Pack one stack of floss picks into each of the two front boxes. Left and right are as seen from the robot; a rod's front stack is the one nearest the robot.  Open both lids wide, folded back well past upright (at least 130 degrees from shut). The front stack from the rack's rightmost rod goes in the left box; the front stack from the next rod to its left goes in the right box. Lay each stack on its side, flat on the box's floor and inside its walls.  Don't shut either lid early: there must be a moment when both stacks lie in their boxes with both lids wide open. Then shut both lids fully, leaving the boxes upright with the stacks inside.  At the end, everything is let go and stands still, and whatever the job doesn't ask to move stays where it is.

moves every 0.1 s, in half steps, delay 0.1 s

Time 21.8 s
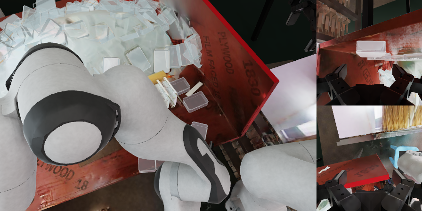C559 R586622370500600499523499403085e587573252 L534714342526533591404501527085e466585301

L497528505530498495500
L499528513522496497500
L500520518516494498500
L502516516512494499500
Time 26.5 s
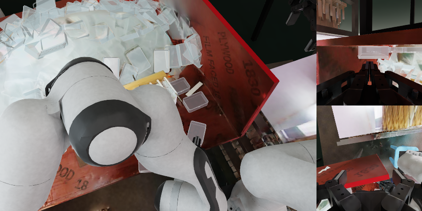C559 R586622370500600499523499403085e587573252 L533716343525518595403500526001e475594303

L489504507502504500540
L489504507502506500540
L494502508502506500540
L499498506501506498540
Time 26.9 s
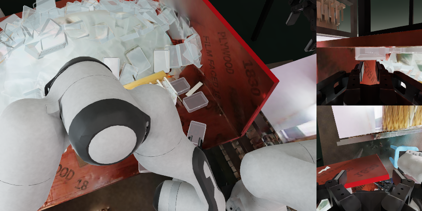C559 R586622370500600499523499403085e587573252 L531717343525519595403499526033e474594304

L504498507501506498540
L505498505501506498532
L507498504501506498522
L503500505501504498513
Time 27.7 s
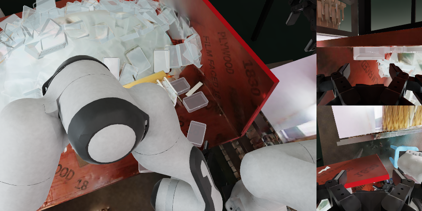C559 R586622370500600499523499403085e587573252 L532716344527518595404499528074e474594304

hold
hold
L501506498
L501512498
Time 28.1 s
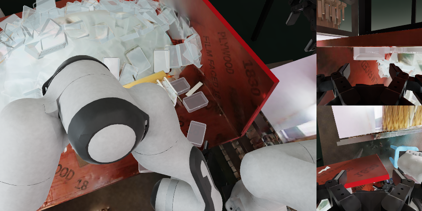C559 R586622370500600499523499403085e587573252 L532717344527518595404500528074e474594304

L501514498
L501514498
L501514498
L502512500
L502512500
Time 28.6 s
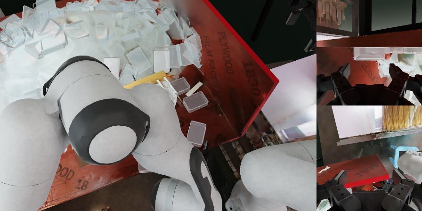C559 R586622370500600499523499403085e587573252 L532717344528518595404500528074e474594304

L502512500
L502510500
L504508501
L505504503
L505500503
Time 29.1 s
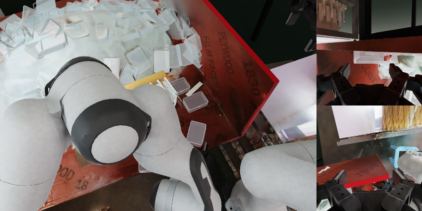C559 R586622370500600499523499403085e587573252 L531719344528519594404500528074e475595304

L503498503
L502496501
L500496500
hold
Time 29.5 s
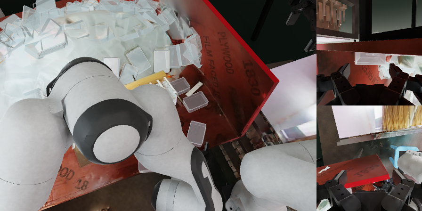C559 R586622370500600499523499403085e587573252 L532719344527518595404500528074e475596304

hold
hold
hold
hold
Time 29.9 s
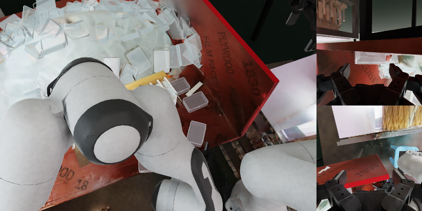C559 R586622370500600499523499403085e587573252 L532718344527517595404500528074e475596304

L498500500500500500460
L498500500500500500460
L498500500500500500460
L498500500500500500460
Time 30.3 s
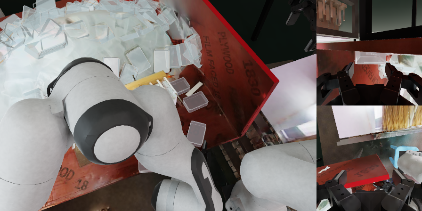C559 R586622370500600499523499403085e587573252 L532718344527517595404500528053e475596304

L498500500500500500460
L498500500500500500460
L500494500504502516460
L502488500508504531490
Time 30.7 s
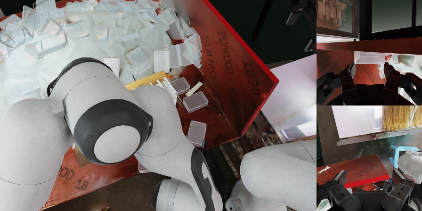C559 R586622370500600499523499403085e587573252 L532718344527517595404499528053e475596304

L504482501511506545490
L504480501513506552490
L504478501513506554490
L506476501511506555490
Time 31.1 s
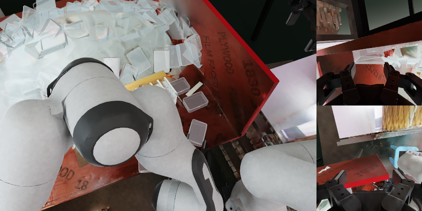C559 R586622370500600499523499403085e587573252 L533717344527516595408475531053e475595303

L509476502511504555490
L511474501511504555490
L513474503511504555490
L515476501509506555490
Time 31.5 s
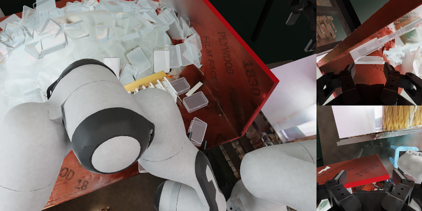C559 R586622370500600499523499403085e587573252 L534714344526515595419449530053e476593300

L515478501509506555490
L515480501509506555490
L515480501509506555490
L515482501509506555490
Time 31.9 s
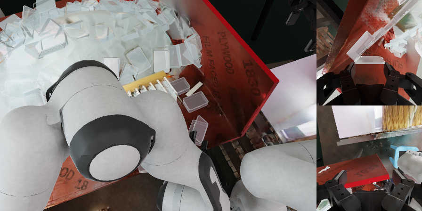C559 R586622370500600499523499403085e587573252 L536712344526514595437428528053e477592297

L514484499509506555490
L516486498509506555490
L516488498509508555490
L516488498511508555490
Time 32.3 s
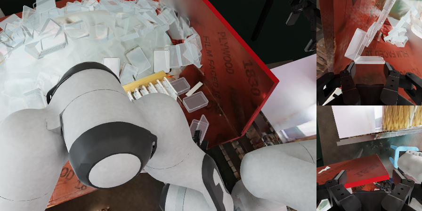C559 R586622370500600499523499403085e587573252 L538711343526514595460411524053e478591295

L516490498511506555490
L516490498509506555490
L516492496509504555490
L517494496509504555490
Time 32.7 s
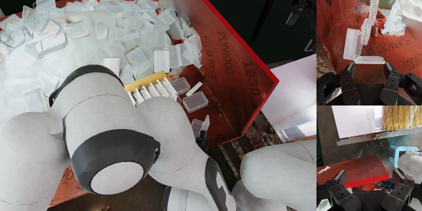C559 R586622370500600499523499403085e587573252 L540711343527513595486402517053e479591293

L518496498509504555490
L517498496508504556490
L512500499504502540490
L508500500500500525490
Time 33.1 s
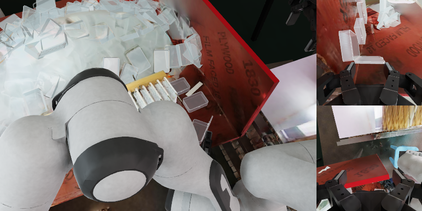C559 R586622370500600499523499403085e587573252 L542711342527513596509401511053e480591292

L504500501497498513490
L502500501494496508490
L502500501493496506490
L504500499493496504490
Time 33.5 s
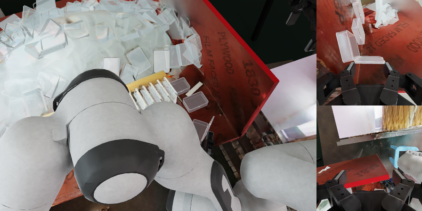C559 R586622370500600499523499403085e587573252 L542711342526514596516402510053e481591291

L504496501
L502492500
L500492500
L498496499
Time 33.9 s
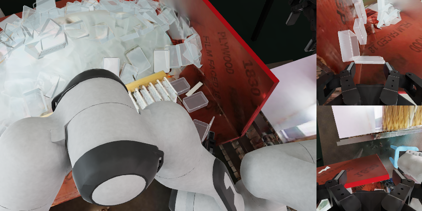C559 R586622370500600499523499403085e587573252 L543711343525516596517402512053e480590290

hold
L496502499
L496502499
L496502499
L496506499502502500532
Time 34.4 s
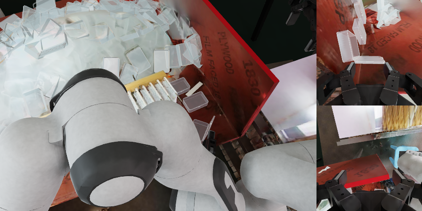C559 R586622370500600499523499403085e587573252 L543710343524516596517402512053e480590290

L498510499502502500532
L501512498502500500532
L507512496502500500524
L513512495501500498514
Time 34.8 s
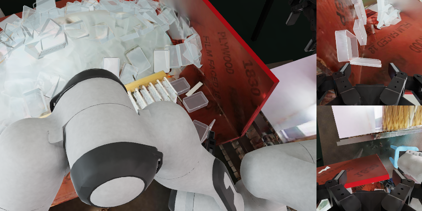C559 R586622370500600499523499403085e587573252 L542711342525516596518402512080e480590290

L515512494501500498505
L507508486
L500506482
L495504479
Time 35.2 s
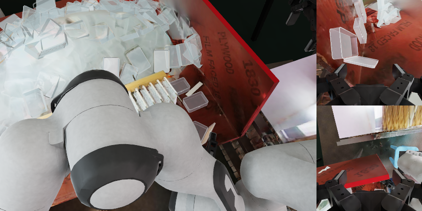C559 R586622370500600499523499403085e587573252 L543711341525517595518402512085e481590289

L496504483
L491500482
L491498482
L489494480
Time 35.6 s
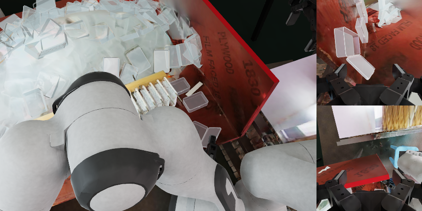C559 R586622370500600499523499403085e587573252 L542712339525518595519403513085e481590288

L488492478
L487488479503500495500
L490488484503500495500
L493486487505498495500
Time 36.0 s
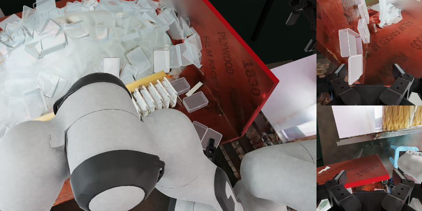C559 R586622370500600499523499403085e587573252 L541713337525518595520403513085e481590288

L494486493504498493500
L497486495504498493500
L499488494504498493500
L499488494504498493500
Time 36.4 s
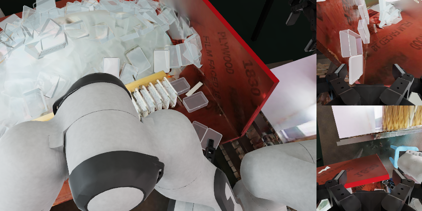C559 R586622370500600499523499403085e587573252 L541712336525517595519403513085e481590287

L499490494
L497496497
hold
L497502503
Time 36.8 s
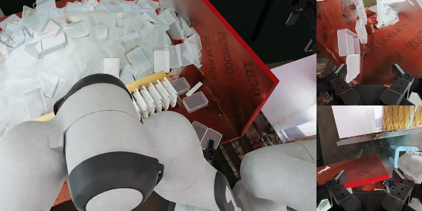C559 R586622370500600499523499403085e587573252 L541710335525515596517402511085e481589287

L499502504
L499502504
hold
hold
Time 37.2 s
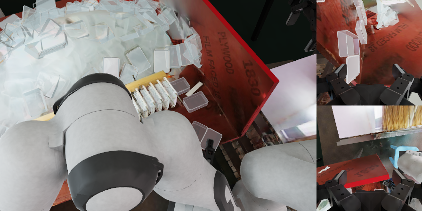C559 R586622370500600499523499403085e587573252 L540710335524515596517402511085e481589287

hold
L504502499
L504502499
L502502500
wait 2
Re529504501
Re559510504
Re586516508
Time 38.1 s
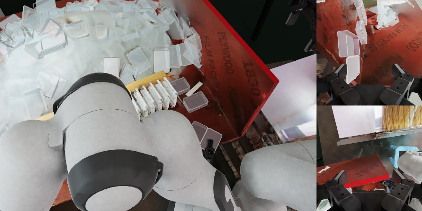C559 R586622370500600499523499403085e589574253 L540710335524515596516402511085e481589288

Re601522510
R502496493e606528511
R502492491e602532514
R504492493e599534519
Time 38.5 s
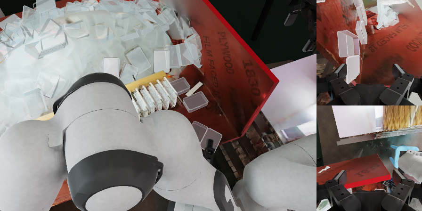C559 R585623371500600499523499403085e602576255 L540710335524515596516402511085e481589288

R503492497e597534526
R502494500e593536533
Re590536538
Re587538543
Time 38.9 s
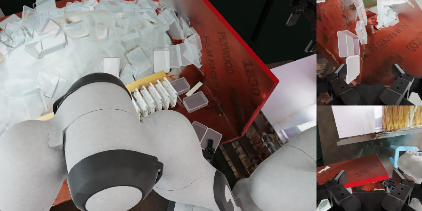C559 R586622370500600499523499403085e617582258 L540710335524515596516402511085e481589288

Re586540547
Re582544550
Re581548552
Re579552553
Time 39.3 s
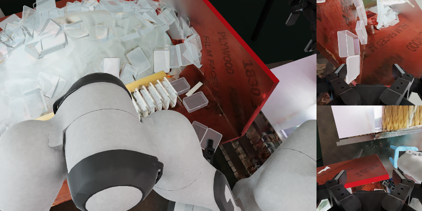C559 R586622370500600499523498403085e629587265 L540710335524515596517402511085e481589288

Re575554556
Re572558558
Re567558562
Re563560565
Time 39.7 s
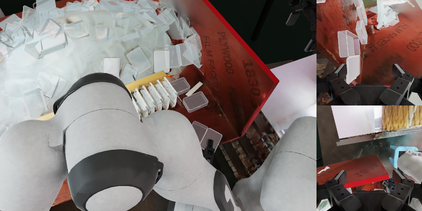C559 R586622370500600499523499403085e638594272 L540711335524515596517402511085e481590288

Re548548554
hold
hold
hold
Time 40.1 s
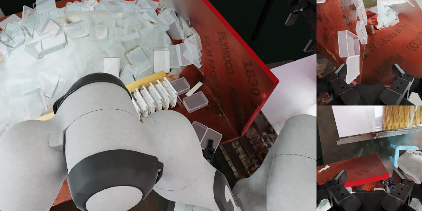C559 R585622370498600499523499403085e645601279 L540711335524515596517402511085e481590288

R504500501
hold
hold
hold
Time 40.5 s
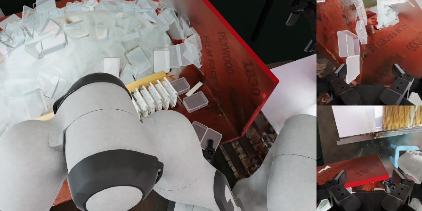C559 R586622370499600499523499403085e646602280 L540710335525515596517402511085e481589288

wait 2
L488492495489500488460
L475480492478500479460
L462466489469496466460
L452448487466496461460
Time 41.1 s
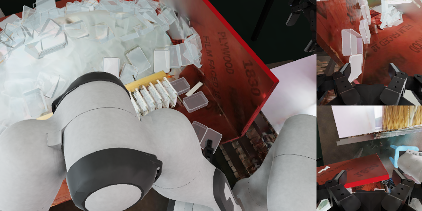C559 R586622370500600499523499403085e645601280 L540712335525521595510402519061e478587288

L448434488463492460462
L444430489463490458472
L444428491463486460481
L443430493464482462492
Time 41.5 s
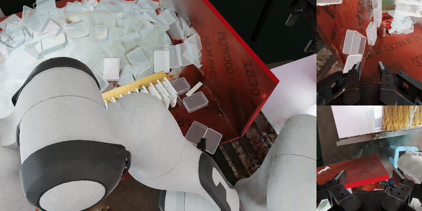C559 R586622370500600499523499403085e645601280 L536707335526533591494407536027e469579286

L443434495464478463500
L444436497462476464500
L444438497462474464500
L444438497463470466500
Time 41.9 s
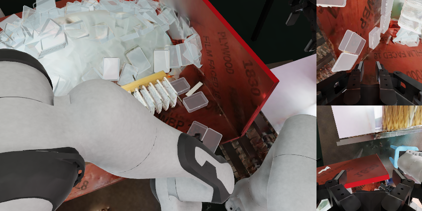C559 R586622370500600499523499403085e645601280 L532700336525546585476418552023e457570280

L444440497465468467500
L446442497465466467500
L446444497465466467500
L444446497466464469500
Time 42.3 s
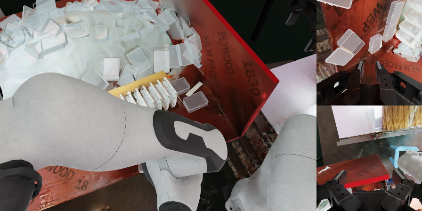C559 R586622370500600499523499403085e645601280 L527693338522560577455436563023e446565272

L444446497466462471500
L446448497466460471500
L450450498467462475500
L450450498466462478500
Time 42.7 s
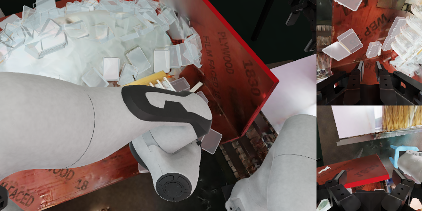C559 R586622370500600499523499403085e645601280 L523686340518571568436456563023e439562266

L452454499466462479500
L453456501466460479500
L456462505467460481500
L460466504467460481500
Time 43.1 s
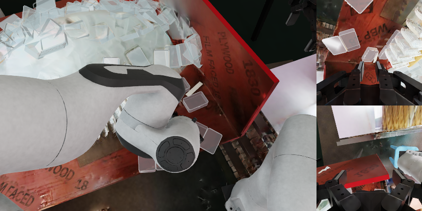C559 R586622370500600499523499403085e645601280 L519680343513580558421473555023e434561261

L466472504467460483500
L472476503465460484500
L475482508466460488500
L479484513465458492500
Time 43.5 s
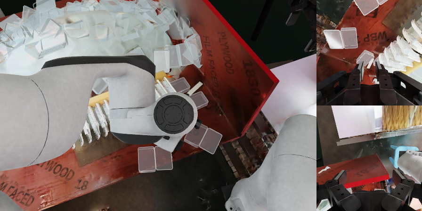C559 R586622370500600499523499403085e645601280 L516676347511587547411487543023e432561260

L485486522464458495500
L494490526462458495500
L501500531460458497500
L509508535459460500500
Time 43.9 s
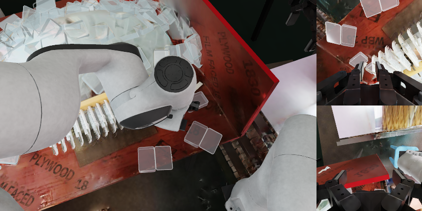C559 R586622370500600499523499403085e645601280 L512673352506594535403497525023e431561262

L513512538457460502500
L518512539457458502500
L520512540458458504500
L521510542458458504500
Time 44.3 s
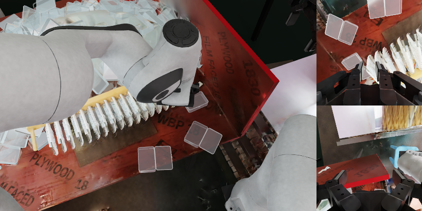C559 R586622370500600499523499403085e645601280 L512673359501598518400500505023e437562270

L519510545458456506500
L518510547459452508500
L511514547461452510500
L510516541465456509500
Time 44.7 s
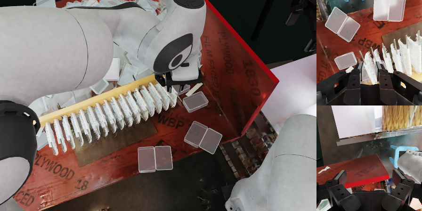C559 R586622370500600499523499403085e645601280 L512674369496600499402495483023e444567282

L510516531471462507500
L509514520475468506500
L509510512479474505500
L509506504483478504500
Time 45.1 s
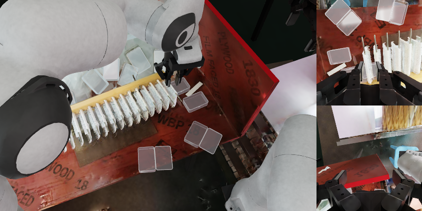C559 R586622370500600499523499403085e645601280 L511677375493599490405490471023e449571291

L508502500484480504500
L508502498484480504500
L505502497484482504500
L505502497484482504500
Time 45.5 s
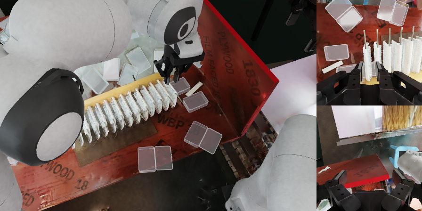C559 R586622370500600499523499403085e645601280 L510678378491599485407486465023e451574295

L507502494486484501500
L512500489488486501500
L513496485490490500500
L514494480490492500500
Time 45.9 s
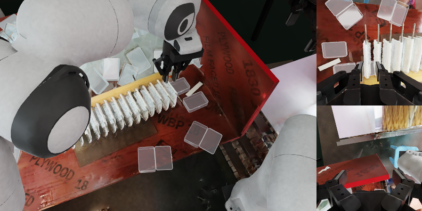C559 R586622370500600499523499403085e645601280 L509679381490598483409484462023e452575297

L513492478491492498500
L513494478491492498500
L512494481494494499500
L509496485496496499500
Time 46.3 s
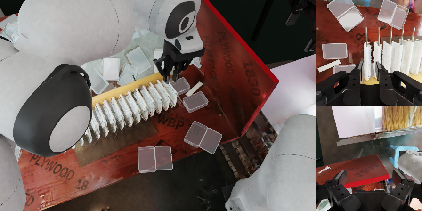C559 R586622370500600499523499403085e645601280 L509678379491598480410484460023e452576298

L506498492
L505500495
hold
hold
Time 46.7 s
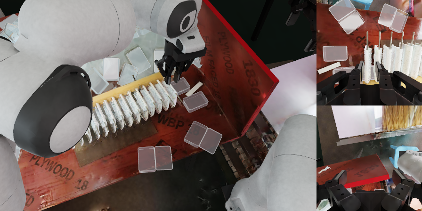C559 R586622370500600499523499403085e645601280 L510678378492597478410483459023e453576298

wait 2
L501512498
L503520495
L505526495500502500500
L507528494
L507528496
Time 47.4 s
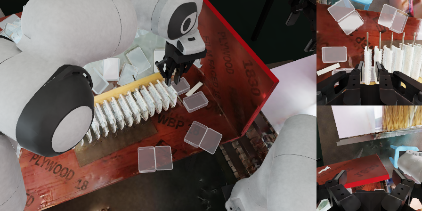C559 R586622370500600499523499403085e645601280 L511680377491597477410482459023e453576298

L506524499
L504524501
L504524501
L502520501
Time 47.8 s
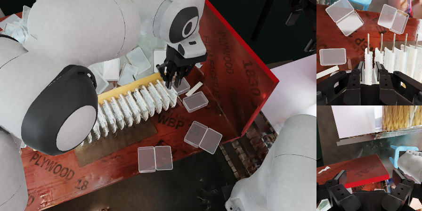C559 R586622370500600499523499403085e645601280 L511683376490597476410481460023e454577299

L502516501
L502512501
L502508501
L502508501
